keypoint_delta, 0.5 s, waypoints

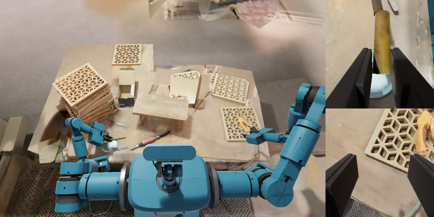R 540 1113 505, -22 85 48, 91 0 41, 46. L -378 1205 514, 58 82 -1, 5 -5 -100, 15. Camera 1314, -1 84 54, 100 1 0

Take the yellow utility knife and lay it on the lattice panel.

R500500500496500498504500502 L680510548489505494495505463
